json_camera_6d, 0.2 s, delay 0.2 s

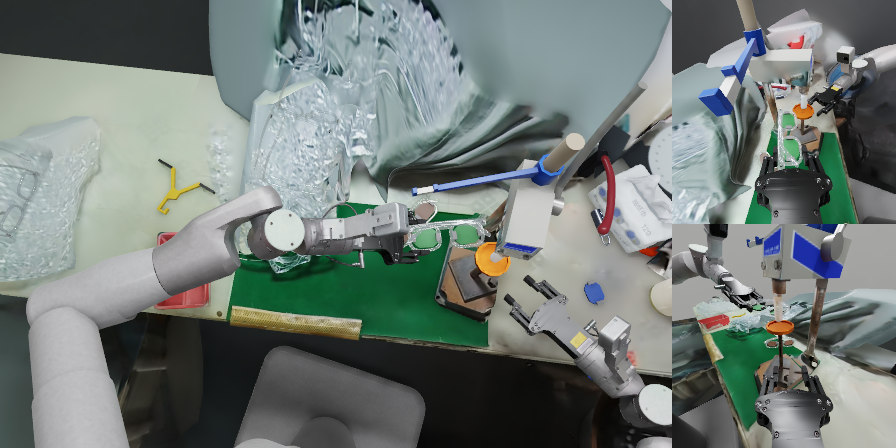R 334 123 895, -64 -66 38, 76 -63 19, 44. L 137 23 842, 89 2 46, 8 98 -20, 44. Camera 1003, 0 -29 -96
{"right": {"position": [0.334, 0.123, 0.895], "rotation": [-0.115, -0.414, -0.903, 0.756, -0.627, 0.191], "gripper": 0.044}, "left": {"position": [0.137, 0.023, 0.842], "rotation": [0.456, -0.219, -0.863, 0.083, 0.976, -0.204], "gripper": 0.044}}

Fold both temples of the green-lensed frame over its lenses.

{"right": {"position": [0.333, 0.122, 0.894], "rotation": [-0.115, -0.410, -0.905, 0.754, -0.629, 0.189], "gripper": 0.045}, "left": {"position": [0.213, 0.008, 0.839], "rotation": [0.440, -0.173, -0.881, 0.035, 0.984, -0.175], "gripper": 0.000}}
